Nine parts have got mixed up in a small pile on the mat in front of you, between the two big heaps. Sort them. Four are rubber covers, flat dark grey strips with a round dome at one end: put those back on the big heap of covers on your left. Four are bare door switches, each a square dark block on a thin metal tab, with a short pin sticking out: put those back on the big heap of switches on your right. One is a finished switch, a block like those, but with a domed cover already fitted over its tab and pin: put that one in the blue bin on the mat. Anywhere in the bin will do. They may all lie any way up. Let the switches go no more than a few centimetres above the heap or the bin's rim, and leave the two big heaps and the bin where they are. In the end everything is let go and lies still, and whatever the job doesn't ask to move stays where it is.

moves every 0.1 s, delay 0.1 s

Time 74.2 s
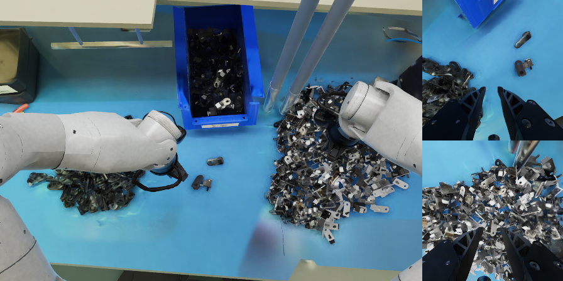C573 R580719314500600500548500588036e590602257 L472723297500600501581500441024e424600276

L538515480499488501500
L531512486500491501500
L520508494501494500500
L512505496e496516507
L505502500e491513504
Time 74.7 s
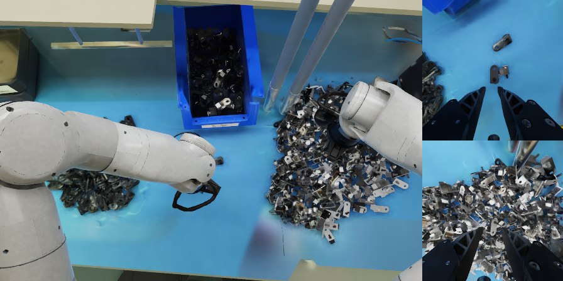C573 R581719314500600500548500588036e590602257 L487729288499600500590501456024e438605282

L503501500
hold
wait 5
L501500502
L502501503
L502505505e494513504
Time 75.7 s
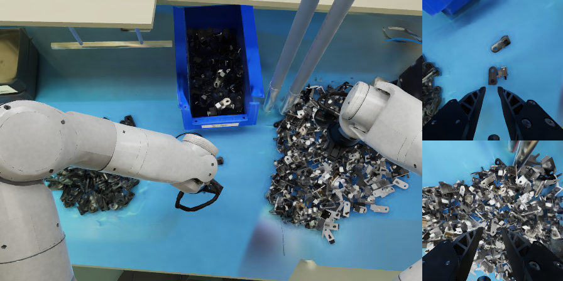C573 R581719314500600500548500588036e590602257 L489729289500600501590501457024e436609283

L503509505e494517505
L502513503
L501514501
L500516499
L500517499
